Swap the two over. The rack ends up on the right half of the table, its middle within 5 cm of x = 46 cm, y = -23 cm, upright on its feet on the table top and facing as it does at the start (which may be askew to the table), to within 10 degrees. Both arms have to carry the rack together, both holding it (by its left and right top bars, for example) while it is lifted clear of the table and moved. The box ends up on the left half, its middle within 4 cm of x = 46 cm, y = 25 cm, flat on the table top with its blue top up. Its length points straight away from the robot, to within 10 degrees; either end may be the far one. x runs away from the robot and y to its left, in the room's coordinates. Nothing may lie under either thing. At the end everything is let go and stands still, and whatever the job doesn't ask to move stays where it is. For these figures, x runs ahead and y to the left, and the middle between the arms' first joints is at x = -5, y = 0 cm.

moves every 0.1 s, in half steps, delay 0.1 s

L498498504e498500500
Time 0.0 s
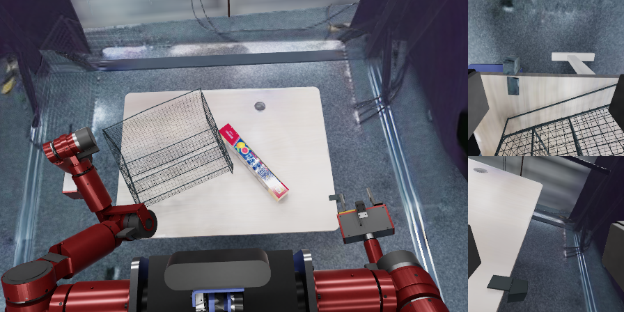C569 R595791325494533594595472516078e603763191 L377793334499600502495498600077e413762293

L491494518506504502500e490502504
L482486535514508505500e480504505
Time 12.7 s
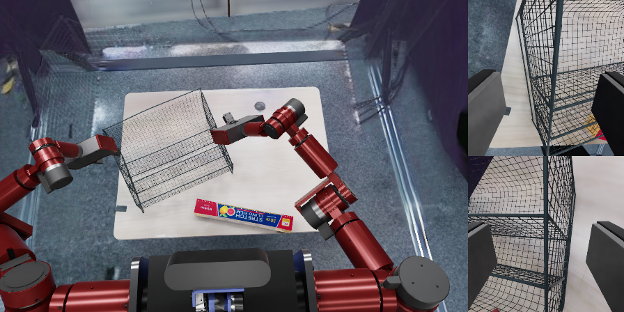C569 R484778377446577536579531553057e571747312 L396775351524593528590468529055e332732288

R500506500 L502502498
hold
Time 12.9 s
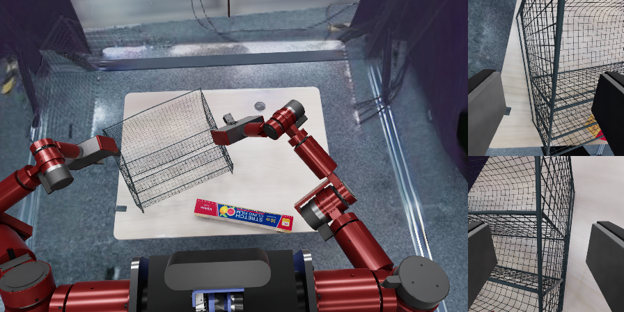C569 R485781377447577536579531553057e571748312 L396775351524593528590468529055e332732288

hold
hold
hold
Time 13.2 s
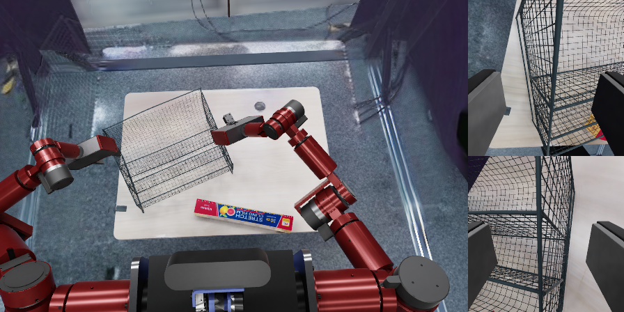C569 R485781377447577536579531553057e571748312 L396775351524593528590468529055e332732288

hold
hold
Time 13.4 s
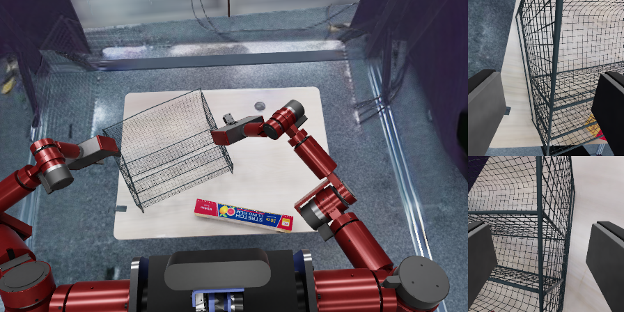C569 R484781377447577535579531553057e571748312 L396775351524593528590468529055e332732288

hold
R498508498 L502508502
R496514498 L504516502
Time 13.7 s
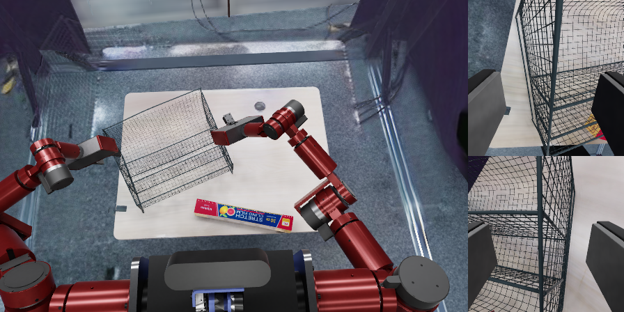C569 R484781377447577535579531553057e571748312 L396775351524593528590468529055e332732288

R494518498 L506520502
R494518498 L506518502
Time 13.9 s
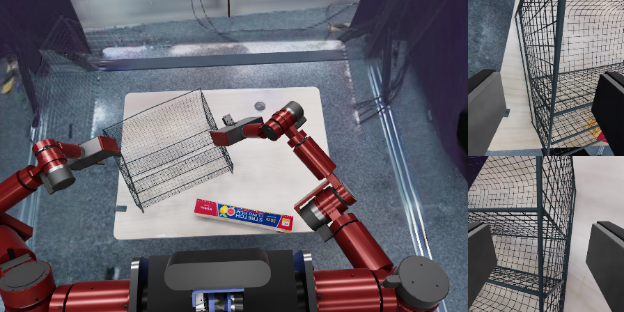C569 R484783377446577536579531553057e571749311 L396777351524593528590468529055e333733288

R494516496 L506518500
R496516496 L506518502
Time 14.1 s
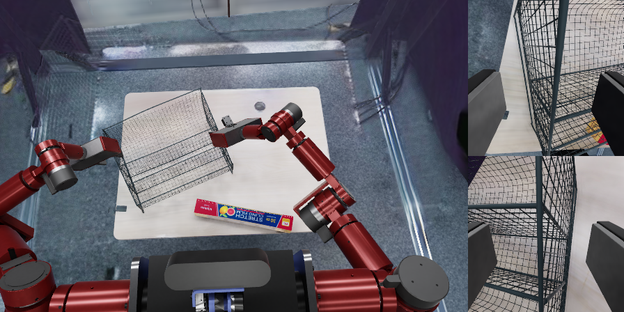C569 R483785377446577536579531553057e570749311 L397779352524593528590468529055e333734288

R496518498 L506518502
R494518498 L508518502500500502500
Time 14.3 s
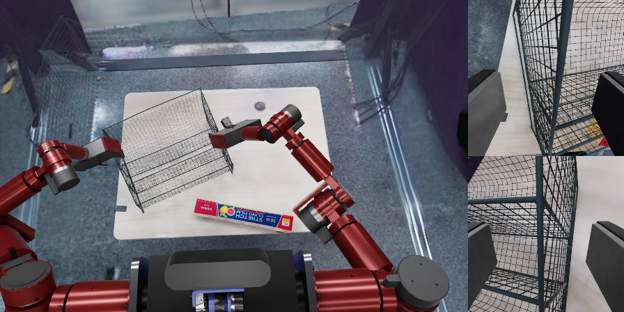C569 R483786377446577536579531553057e570750310 L398781352524593528590468529055e334735288

R496512496 L506514500
R498506498 L504506500
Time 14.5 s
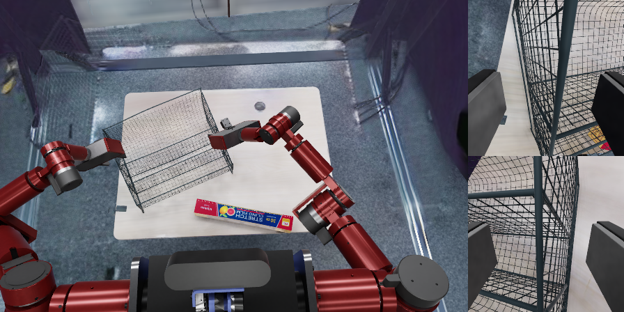C569 R482788376446577535579531553057e569751310 L398783352523593528590469529055e334736289

hold
hold
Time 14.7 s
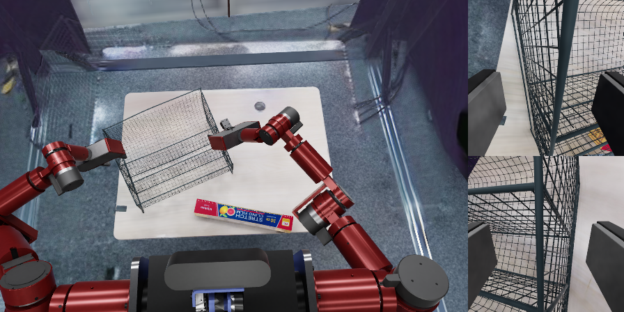C569 R482788376447577535579531553057e569751310 L398783352523593528590469529055e335737289

hold
R500500500500500502460 L500500500500500500460
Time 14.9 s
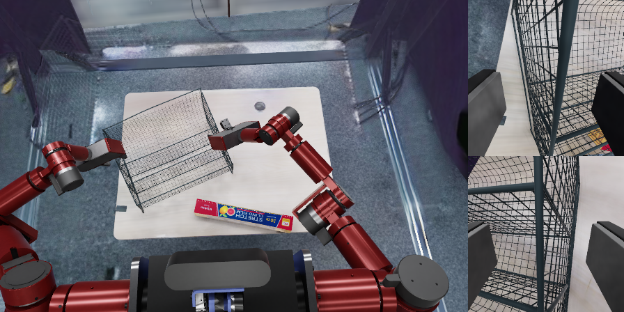C569 R482788376447577535579531553057e569751310 L398783352523593528590469529055e335737289

R500500500500500502460 L500500500500500500460
R502500500500500500460 L500500500500500500461
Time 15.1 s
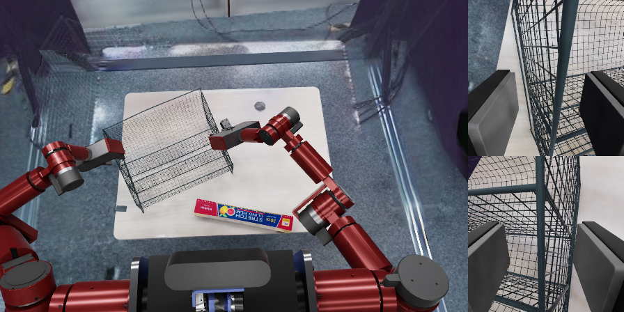C569 R482788376446576535579531553031e570751310 L398783352523593528590469529029e335737289

R500500500500500500479 L500500500500500500480
R500500500 L500500500
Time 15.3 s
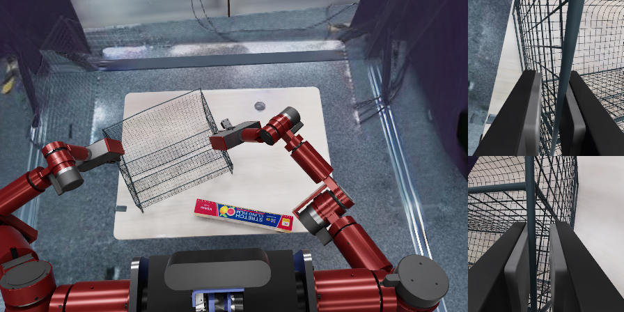C569 R482789376446577535579531553010e570751310 L398784352523593528590469530010e334736289

R500500500 L500500500
hold
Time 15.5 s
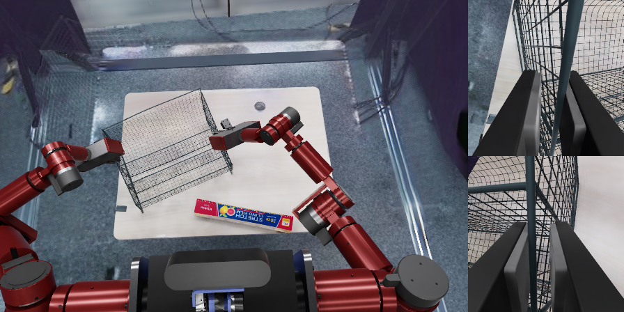C569 R482789376446577535579531553010e570751310 L398784352523593528590469530010e334736289

R498500500500500500514 L498500500500500500514
hold
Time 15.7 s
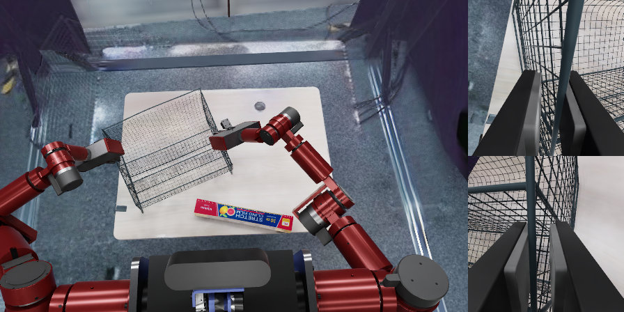C569 R482789376446577535579531553010e570751310 L398784352523593528590469530010e334736288

R500498500500500500493 L500500500500500500493
R500498500500500500486 L500500500500500500486
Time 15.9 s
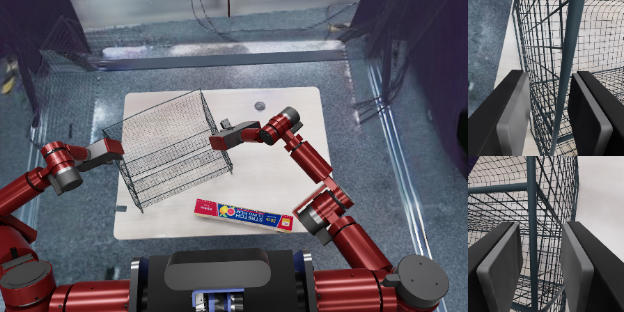C569 R482789376446577535579531553024e569751310 L398783352523593528590469529024e334736288

R500500500500500500495 L500500500500500500495
hold
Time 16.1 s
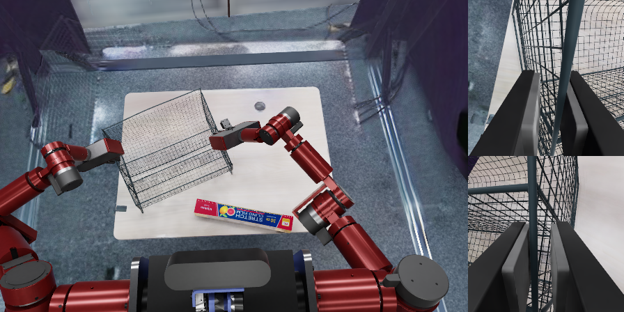C569 R482788376447577535579531553011e569751310 L398783352523593528590469529011e334736288

hold
R500482500500500500490 L500482500500500500489
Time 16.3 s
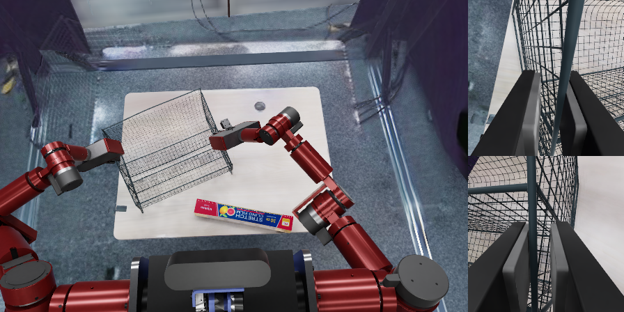C569 R482788376447577535579531553011e569751310 L398783352523593528590469529010e334736289

R500462500500500500490 L500462500500500500489
R512424505500500502492 L514424505500500500490
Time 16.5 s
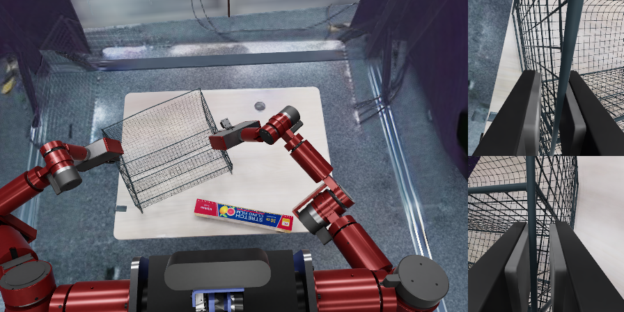C569 R482786376447577535579531553010e570750310 L398781352523593528590469530010e334735289

R526396505502500502492 L528396507502500500490
R573422516502502500492 L575420518504500500491
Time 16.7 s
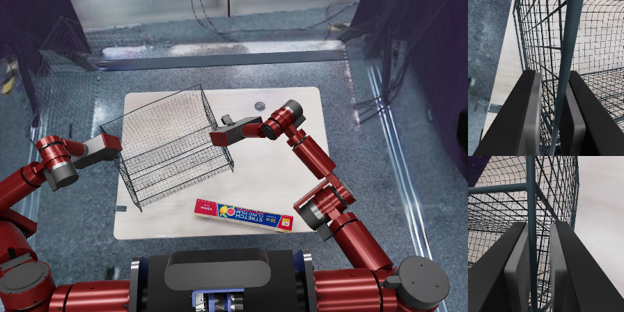C569 R484777376446577535579531553010e571747312 L399773352523594527590469530010e336731293

R613462522 L617460522
R631488524 L635484519
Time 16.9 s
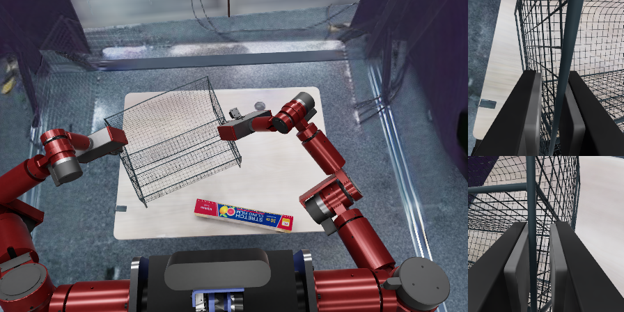C569 R490771377446577535579531553010e575746314 L405767353522593528590469531010e340728297

R633498524e576536494 L635494519e623526562
R635502523e573532490 L637496519e636530553
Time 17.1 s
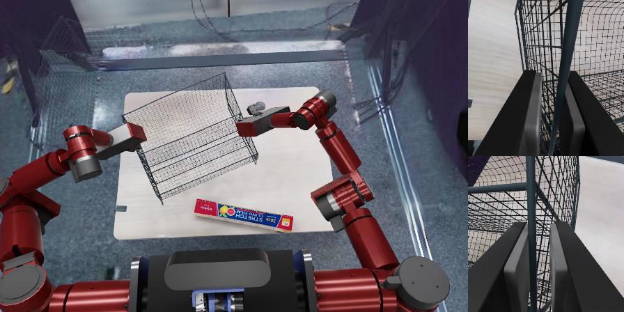C569 R507769379446577535579531553010e586749315 L422765356522593528590469530009e355729307

R635502523 L643498517
R637500523 L639498517
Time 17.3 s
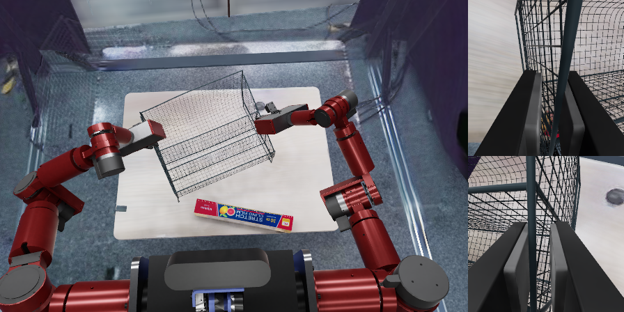C569 R521769381446577535579531553010e593752314 L436765359522593528590469530009e368732312

R635500521 L637496517e637504519
R635500521 L637496517e644504507
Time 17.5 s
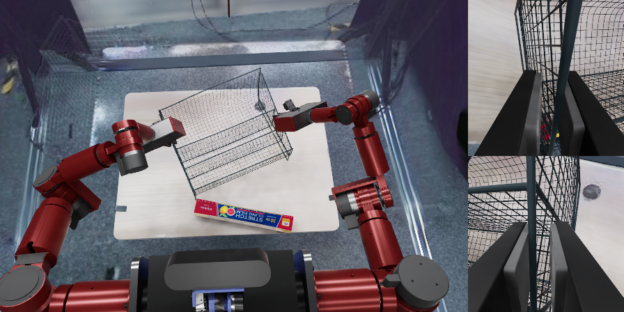C569 R535769384446577535579531553010e602753313 L450765361522593529590469530009e382731315

R637500523 L642498513
R635502523 L638498513
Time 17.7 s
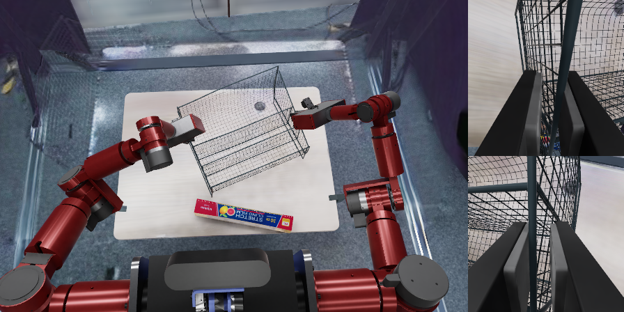C569 R549770386446577535579531553010e609753311 L465765363522593528590469530009e396730315

R631502520 L636500513e637466475
R601542515 L604540509e610500467
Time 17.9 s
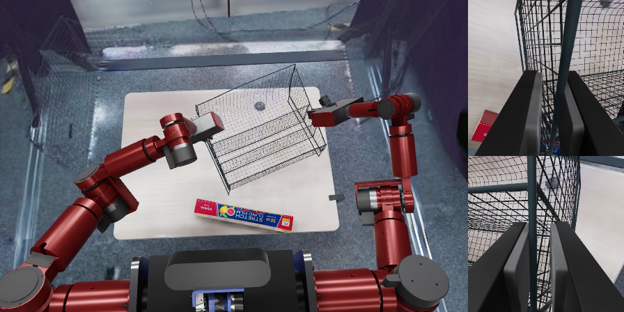C569 R563770388446577535579531553010e616753310 L479766365522593529590469530009e409727314

R572582511 L578580498
R536580502 L536576498
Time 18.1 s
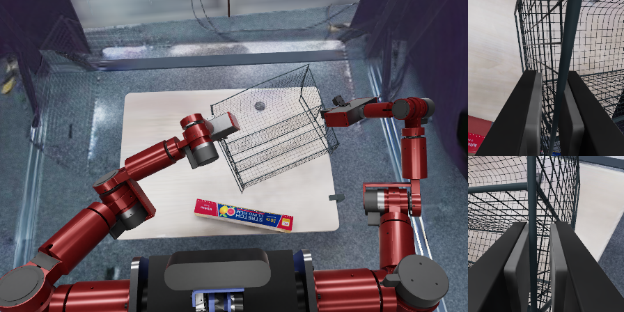C569 R573776390447577536579530553010e620754307 L489772367523593529590469530009e419727311

R508560498 L508558494
R500538498 L500538498
